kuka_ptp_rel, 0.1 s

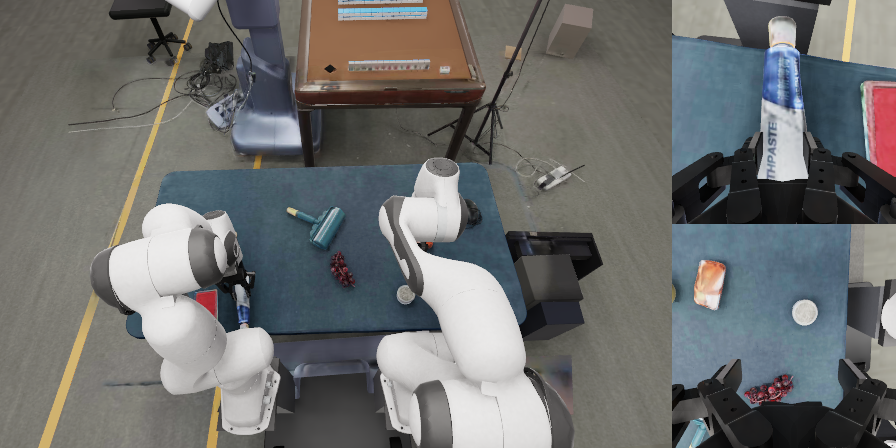R joints -1 -40 0 -154 1 112 45, 322 -254 306, -4 2 -100, -100 3 4, 85. L joints 15 5 -4 -158 1 137 136, 266 304 52, -42 -8 -90, -18 98 -1, 35. Camera -154 -42 1238, 50 1 -86, -1 -100 -2

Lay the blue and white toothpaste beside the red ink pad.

L: PTP_REL {A1 0.00, A2 0.66, A3 -0.52, A4 0.29, A5 0.75, A6 0.13, A7 0.07}
L: GRIP(0.4)
